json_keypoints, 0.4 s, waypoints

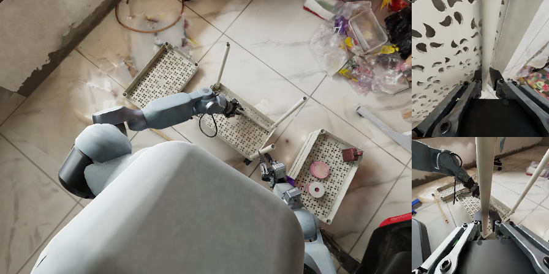R 282 -122 260, 55 67 -49, 76 -65 -4, 17. L 446 29 69, 38 -50 -78, 88 -7 47, 17. Camera 91 18 1181, 14 8 -99, 52 -85 0
{"right": {"points": [215.1, -202.5, 319.1, 267.6, -109.6, 261.1, 295.5, -133.7, 259.5]}, "left": {"points": [400.6, 88.6, 162.1, 462.3, 27.3, 77.3, 429.8, 30.0, 59.8]}}

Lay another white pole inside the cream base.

{"right": {"points": [224.2, -181.7, 325.6, 287.5, -98.3, 266.2, 299.6, -113.7, 260.8]}, "left": {"points": [397.9, 92.1, 173.4, 464.4, 30.4, 91.2, 422.2, 34.0, 68.5]}}
